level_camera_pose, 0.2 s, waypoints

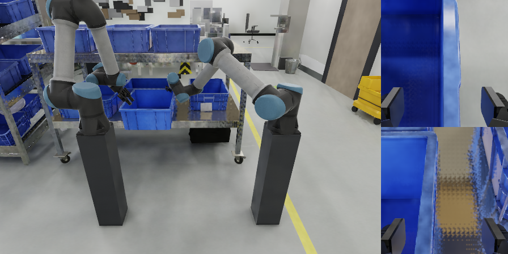R -114 536 1663, 0 57 82, 100 1 0, 60. L -403 538 1450, 62 79 0, 0 0 -100, 60. Camera 758, 0 45 89, 100 0 0
R472634666500557582600501500060 L399635613562579500500500400060

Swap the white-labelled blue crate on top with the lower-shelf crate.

R470636665500557582600500500060 L397635611560580500500500400060
